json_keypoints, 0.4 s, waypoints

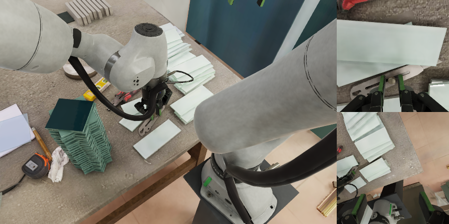R 298 -586 322, 2 16 -99, -44 -89 -15, 91. L 313 -262 18, 0 1 -100, -1 -100 0, 26. Camera -122 -1 710, 48 -35 -80, -59 -81 1
{"right": {"points": [295.7, -605.1, 440.2, 322.6, -537.2, 330.0, 274.2, -635.4, 313.4]}, "left": {"points": [313.6, -262.2, 137.5, 312.9, -284.6, 17.4, 313.6, -238.6, 17.6]}}

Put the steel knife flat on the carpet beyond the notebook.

{"right": {"points": [295.8, -604.9, 440.0, 322.7, -537.2, 329.7, 274.3, -635.5, 313.2]}, "left": {"points": [311.4, -260.3, 138.0, 310.8, -269.7, 18.0, 311.3, -249.7, 18.1]}}
